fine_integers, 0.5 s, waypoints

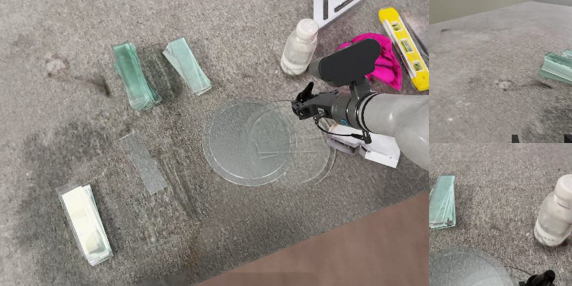R 480 -191 64, 51 24 -83, 43 -90 0, 27. L 335 413 133, 75 -31 -58, -39 -92 -1, 62. Camera 148 -2 705, 36 -1 -93, 0 -100 1
47972,-19076,6377,-28124,-6409,-8711,2713,33517,41320,13276,26007,-5336,13383,6200

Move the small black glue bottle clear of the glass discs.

50974,-22577,3579,-28144,-6164,-8862,1371,33517,41320,13276,26007,-5336,13383,6200
